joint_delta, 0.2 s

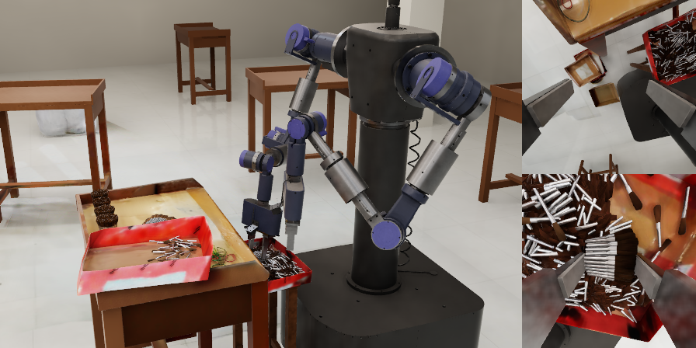R joints 114 -90 -117 -80 9 90 18, 352 -95 -160, 15 7 -99, 42 -91 0, 55. L joints 58 85 -61 -111 -25 131 -37, 390 276 70, 5 -2 -100, -34 -94 0, 89. Camera 978 1679 808, -32 -88 -34, -94 34 0

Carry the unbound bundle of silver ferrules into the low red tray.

R498501500499500497500489 L501504503502503501494501
